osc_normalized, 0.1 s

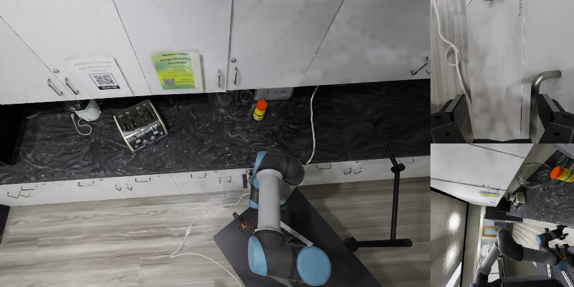R 437 -259 -124, 28 -19 -94, 77 -54 34, 66. Camera 242 220 1552, 31 -25 -92, -62 -78 0

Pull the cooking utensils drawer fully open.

[-0.057, 0.041, 0.006, -0.035, 0.023, -0.014, -0.53]
